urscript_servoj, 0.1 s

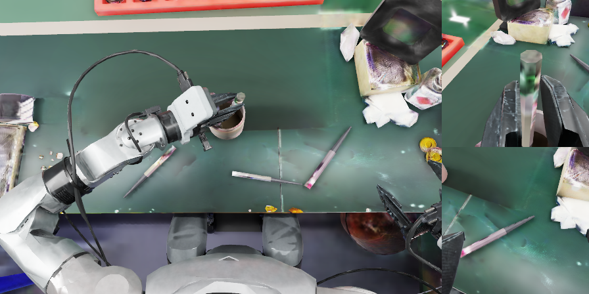R joints 28 -39 -70 -48 35 67 67, 164 -276 192, 74 32 -59, 40 -92 0, 82. L joints -53 66 -56 -24 -66 14 -9, 293 -12 175, 40 -87 -29, -92 -40 -4, 12. Camera 156 -9 701, 12 4 -99, -1 -100 -4
servoj([0.4934, -0.6837, -1.2254, -0.8341, 0.6078, 1.1758, 1.1723]) # right
rq_move(0) # right
servoj([-0.9331, 1.1460, -0.9752, -0.4267, -1.1446, 0.2376, -0.1656]) # left
rq_move(218) # left

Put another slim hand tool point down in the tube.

servoj([-0.9148, 1.1264, -0.9877, -0.4041, -1.1014, 0.2051, -0.1812]) # left
rq_move(255) # left
